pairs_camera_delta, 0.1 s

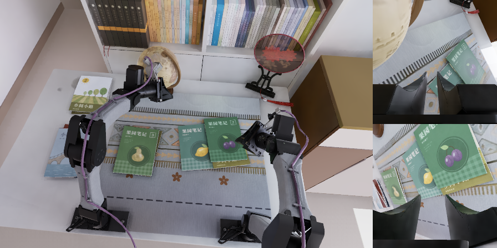R 216 71 887, -30 -16 94, 74 58 34, 42. L -75 -125 1007, 74 -21 64, 68 23 -70, 17. Camera 966, 2 -50 -87

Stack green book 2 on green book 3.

R: position x=-3 y=+11 z=+1 rotation rx=-0.2 ry=-5.6 rz=+7.2 grip=+7 | L: position x=+48 y=+11 z=+24 rotation rx=+3.9 ry=-1.3 rz=+4.9 grip=-6
